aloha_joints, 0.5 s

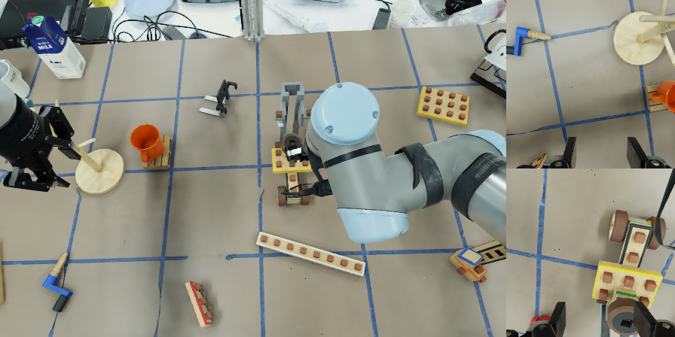R joints 106 -86 117 -139 -97 183, 492 -130 180, 30 -4 -95, -18 98 -10, 63. L joints -78 -77 -106 -86 90 -68, 417 322 309, 0 0 -100, 99 -17 0, 49. Camera 177 -20 802, 42 4 -91, -2 -100 -5
[-1.365, -1.347, -1.848, -1.504, 1.564, -1.192, 0.56, 1.843, -1.508, 2.039, -2.418, -1.698, 3.198, 0.72]

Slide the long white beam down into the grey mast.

[-1.365, -1.347, -1.848, -1.504, 1.564, -1.192, 0.56, 1.754, -1.737, 2.114, -2.156, -1.648, 2.732, 0.72]
